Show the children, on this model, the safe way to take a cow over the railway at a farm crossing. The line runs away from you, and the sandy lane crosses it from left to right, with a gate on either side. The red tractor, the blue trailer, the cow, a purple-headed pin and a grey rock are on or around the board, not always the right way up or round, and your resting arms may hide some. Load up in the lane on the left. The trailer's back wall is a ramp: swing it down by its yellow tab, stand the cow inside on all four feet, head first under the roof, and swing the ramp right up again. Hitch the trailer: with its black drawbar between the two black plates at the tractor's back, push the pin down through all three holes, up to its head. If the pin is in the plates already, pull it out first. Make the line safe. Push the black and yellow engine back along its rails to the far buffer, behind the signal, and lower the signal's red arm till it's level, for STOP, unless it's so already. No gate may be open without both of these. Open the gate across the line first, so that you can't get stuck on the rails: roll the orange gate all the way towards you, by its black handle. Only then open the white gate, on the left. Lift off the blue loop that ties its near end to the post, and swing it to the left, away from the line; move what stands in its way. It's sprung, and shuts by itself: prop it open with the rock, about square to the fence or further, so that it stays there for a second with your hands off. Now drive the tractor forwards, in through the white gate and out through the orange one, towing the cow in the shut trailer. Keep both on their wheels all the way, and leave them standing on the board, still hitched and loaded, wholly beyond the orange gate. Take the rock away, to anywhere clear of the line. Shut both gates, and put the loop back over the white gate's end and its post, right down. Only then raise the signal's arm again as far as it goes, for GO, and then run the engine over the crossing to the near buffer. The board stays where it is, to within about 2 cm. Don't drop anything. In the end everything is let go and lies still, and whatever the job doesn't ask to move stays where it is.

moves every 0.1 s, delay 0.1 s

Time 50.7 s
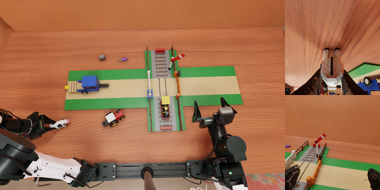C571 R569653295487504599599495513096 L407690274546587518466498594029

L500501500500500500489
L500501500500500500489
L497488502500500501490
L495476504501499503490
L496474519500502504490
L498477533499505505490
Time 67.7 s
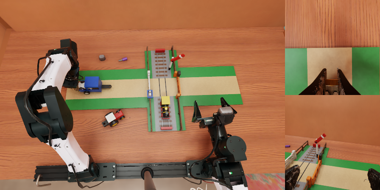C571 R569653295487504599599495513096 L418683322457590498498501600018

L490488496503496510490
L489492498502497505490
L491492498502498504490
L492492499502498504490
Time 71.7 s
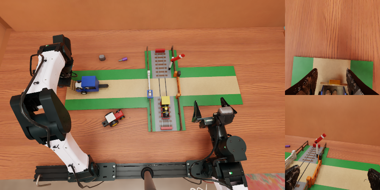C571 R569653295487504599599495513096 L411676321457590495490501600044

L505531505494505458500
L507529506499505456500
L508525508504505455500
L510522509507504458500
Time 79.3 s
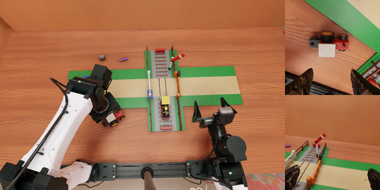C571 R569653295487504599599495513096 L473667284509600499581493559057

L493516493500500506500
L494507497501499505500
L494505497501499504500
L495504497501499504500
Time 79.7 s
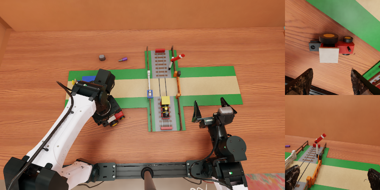C571 R569653295487504599599495513096 L472673283506600498582496558058

L495504497501499504500
L495504497501499504500
L495504497501499504500
L495504497501499504500
L495503498501499503500
L497501499
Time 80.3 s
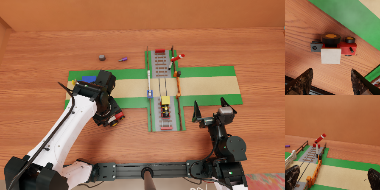C571 R569653295487504599599495513096 L472674282504600498582498558058

L498500500
hold
hold
hold
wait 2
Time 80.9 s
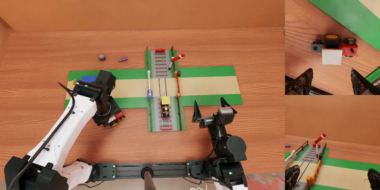C571 R569653295487504599599495513096 L471674282503600498581499558058

hold
hold
hold
hold
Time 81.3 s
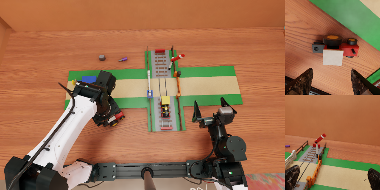C571 R569653295487504599599495513096 L471674282502600498581499558058

hold
hold
hold
L499511499499503501500
L499522499498505502500
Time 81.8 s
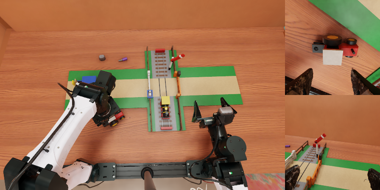C571 R569653295487504599599495513096 L471675282502600499581498558058

L498528497497505502500
L498529497497505502500
L498527497496504502500
L498524497496503502500
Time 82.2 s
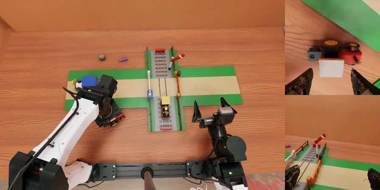C571 R569653295487504599599495513096 L471682283502600501583498556058

L499520497497503501500
L499518496497502501500
L499512496497502501500
L499508497496502501500
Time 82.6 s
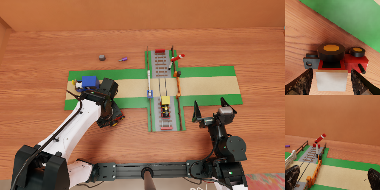C571 R569653295487504599599495513096 L471687283502600500583499555058

L499506498497502501500
L499505499497502501500
L499505499497502501471
L499505499497501501471
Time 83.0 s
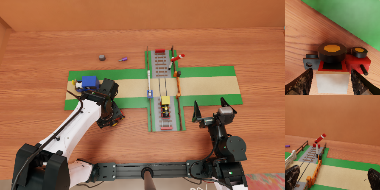C571 R569653295487504599599495513096 L471688282501600500583499555051

L500504499497501501485
L500504499497501501493
L499504499497501501492
L499504499497501501492
L501488505501501500490
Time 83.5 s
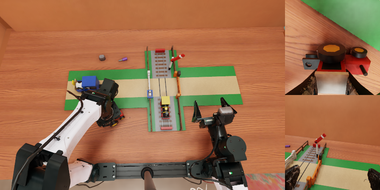C571 R569653295487504599599495513096 L471688282501600500583499555036

L503471510504502499490
L506470527503506499490
L510474547504510499490
L508485540502510499490
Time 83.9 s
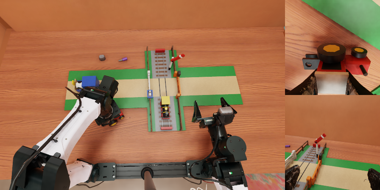C571 R569653295487504599599495513096 L472682285501600500585499553036

L507495534499512500490
L509496536499515500490
L512494545501517500490
L513494547501518500490
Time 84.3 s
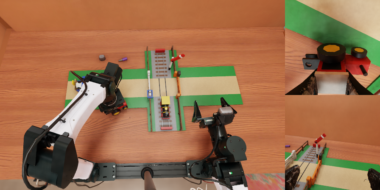C571 R569653295487504599599495513096 L474681294501600499590500545036

L513494546501519500490
L513495545501518500490
L512495544501518500490
L510496541501517500490
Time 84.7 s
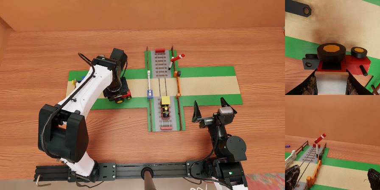C571 R569653295487504599599495513096 L479680310501600500596499528036

L509497538501516499490
L507497532500514499490
L505498524500511499490
L501502518500508499490
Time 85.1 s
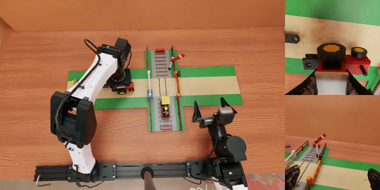C571 R569653295487504599599495513096 L482680320501600500599499514036

L498506514500505499490
L497507512500504499490
L495508512500503499490
L494507513
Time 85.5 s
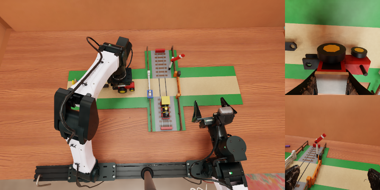C571 R569653295487504599599495513096 L482681322500600499600500508036

L494508513501502499490
L494509512
L495508510500502499490
L495507508
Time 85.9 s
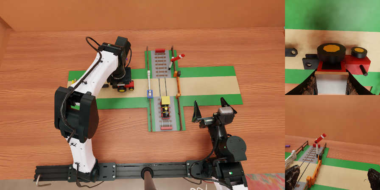C571 R569653295487504599599495513096 L481683324501600500600499507036

L495505507
L496504507
L497504507
L497504507
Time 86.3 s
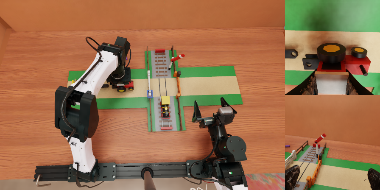C571 R569653295487504599599495513096 L481683324501600500600499506036

L497504507
L497504507
L497504507
L498502507
L500498506
L501496504
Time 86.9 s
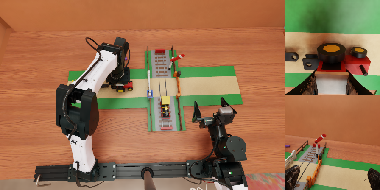C571 R569653295487504599599495513096 L479685325500600498600500506036

L502497502
L501498501
L501498501
L501498501
L501498501
L501498501
L501498501
L501498501
L501498501
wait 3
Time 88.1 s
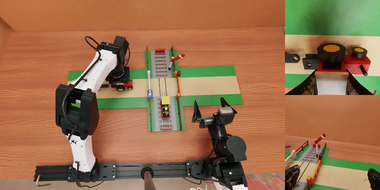C571 R569653295487504599599495513096 L479685325501600500600499506036

hold
L495507495498500500490
L490513491496500501490
L489514489495500501490
L487510487496501501490
L485503489498501501490
L485501490
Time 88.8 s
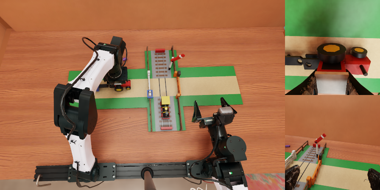C571 R569653295487504599599495513096 L476686326501600499600499506036

L486499491
L488499490
L491499490
L494499490
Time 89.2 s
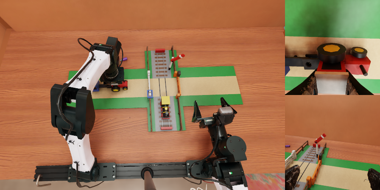C571 R569653295487504599599495513096 L473686325501600499600499506036

L496499490
L497500493
L497502496
L499502499500500500490
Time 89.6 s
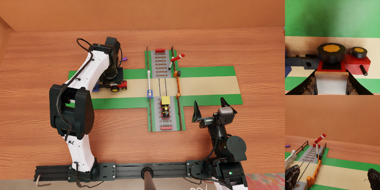C571 R569653295487504599599495513096 L472686325501600499600499506036

L499502498
L499502498
L499502498
L499502498
L499502498
L499502498
L499502498
L499502497
L499502497
L499502497
L499502498
L499502498
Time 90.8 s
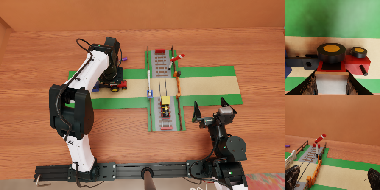C571 R569653295487504599599495513096 L472686325501600500600499506036

L499502498
L499502498
L499502498
L499502498
L499502498
L500502498
L500502498
L500502498
L500502498
L500502498
L500502498
L500502498
L500502498
L500501499500500500515
L500500500500500500515
L501484502502500500511
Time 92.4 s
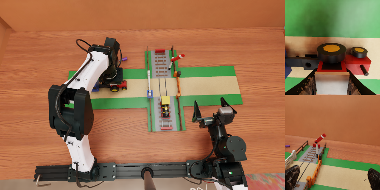C571 R569653295487504599599495513096 L472687325501600499600499506045

L501466506504500499500
L504459510503504496500
L508454518505507492500
L507465534509520484500
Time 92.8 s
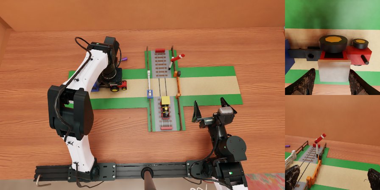C571 R569653295487504599599495513096 L471682323501600496600499504051

L506481543512531477500
L504495546514540475500
L506506543515545475500
L511506544520548476500
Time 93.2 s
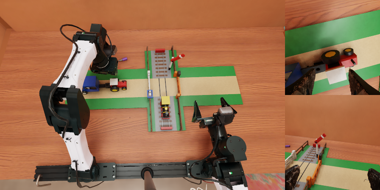C571 R569653295487504599599495513096 L470677335520598504596481478051

L513501545525548475500
L513498545531547476500
L512498545534546477500
L513499544538544479500
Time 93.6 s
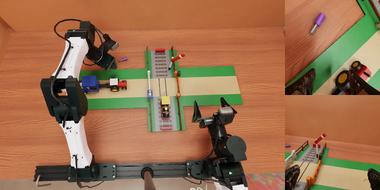C571 R569653295487504599599495513096 L470680348545589510571472436051

L514501545541542480500
L521509536533533485500
L527517529525524491500
L524511517515514494500
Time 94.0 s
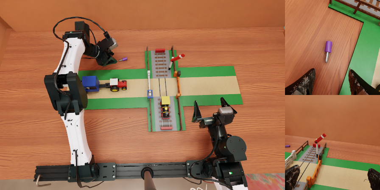C571 R569653295487504599599495513096 L471685360562576520540491409051

L518502509508508495500
L515496504504506496500
L513497503502504496500
L512498503502503496500
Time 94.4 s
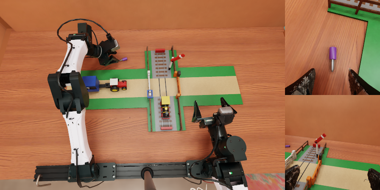C571 R569653295487504599599495513096 L473687363565573522533499406051

L512498503501503496500
L511498503501503496500
L511498503501503497500
L511498503501502497500
L511498503501502497500
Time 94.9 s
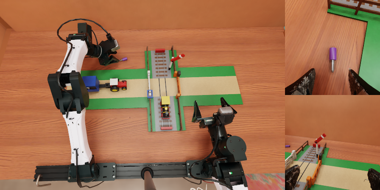C571 R569653295487504599599495513096 L473687363565573522532499405051

L511498503500502497500
L511498502500502497500
L511498503501502497500
L511498503501502497500
L511499502500502497500
L511498502500502497500
L511498503500502497500
L511498503501502497500
L511498503501502497500
L511498503500502497500
L511499502500502497500
L511498503501502497500
L511498503501502497500
L511498502500502497500
L511498502500502497500
L515501502499498498500
L518504501498493498500
L525509500497489498500
L528501501497487497500
L526497504497489497500
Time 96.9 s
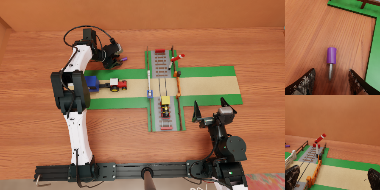C571 R569653295487504599599495513096 L477696363564573525538498408051

L521497504497492497500
L516504503496494498500
L512504501496496499500
L513503503497498500500
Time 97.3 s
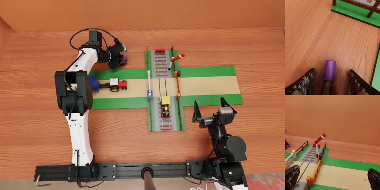C571 R569653295487504599599495513096 L481697365564571530545497411051

L515502506499499500500
L516502509501499500500
L517501511
L513501509
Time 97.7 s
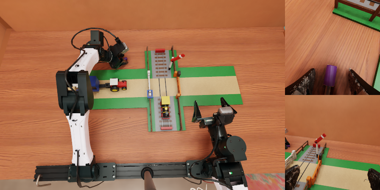C571 R569653295487504599599495513096 L483696366563571531546497412051

L509501508
L507501507
L505500505501500500500
L502499504
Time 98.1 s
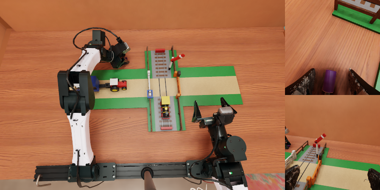C571 R569653295487504599599495513096 L484697366563572531547497412051

L500499502
L500499501
L502499500
L503499500
L503499500
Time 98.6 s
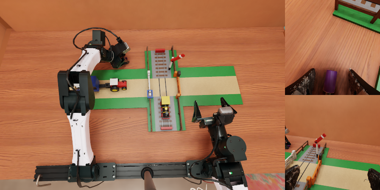C571 R569653295487504599599495513096 L484697367562572531547498412051

L503499500
L503499500
L503499500
L503499500
L503499500
L502499500
hold
L501499500501500500460
L501499500501501500460
L500499500500500500477
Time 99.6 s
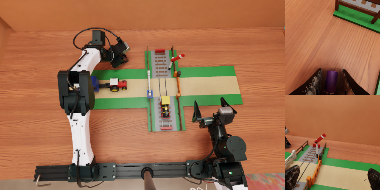C571 R569653295487504599599495513096 L484697367563571532546499411023

L500499500500500500494
L500499500500500500494
L500499500500500500494
L502486500500501499490
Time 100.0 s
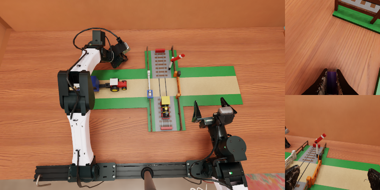C571 R569653295487504599599495513096 L484697367563571532546498411014

L505474499501502497490
L501463486500504498490
L496452475499505498490
L495436468503507499490
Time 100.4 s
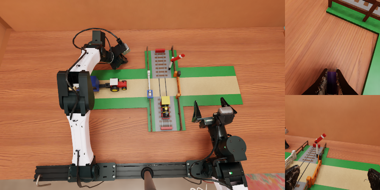C571 R569653295487504599599495513096 L484696362563573525545492411014

L494425465506509498490
L493435465508510498490
L494450466508510497490
L496465464506510497490
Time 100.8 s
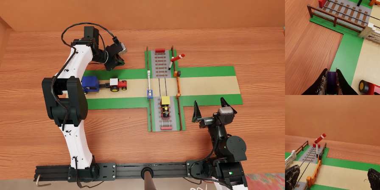C571 R569653295487504599599495513096 L482678349564574521539492408014

L498477474504508497490
L498479473505508497490
L496479468505508497490
L495478460505509497490
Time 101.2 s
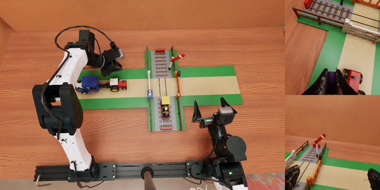C571 R569653295487504599599495513096 L481674338566574515531492405014

L497478473506507496490
L498481473507508496490
L497485467506508496490
L496487460505509496490
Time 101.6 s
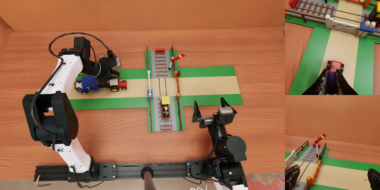C571 R569653295487504599599495513096 L479672326567573511524492403014

L497485472505507496490
L498488473506508496490
L498492468505508495490
L496494460505509495490
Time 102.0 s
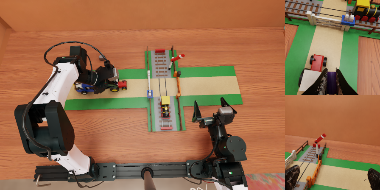C571 R569653295487504599599495513096 L478671317568572508518493402014

L497491474506507496490
L498501479507507496490
L499512479506506496490
L498520476505506496490
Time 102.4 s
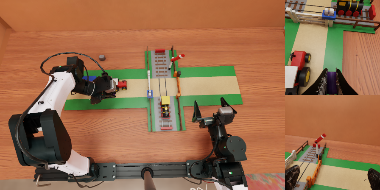C571 R569653295487504599599495513096 L476673305570571503511493401014

L499524486505504497490
L500527494504503497490
L501530497501501496490
L502525497498501496490
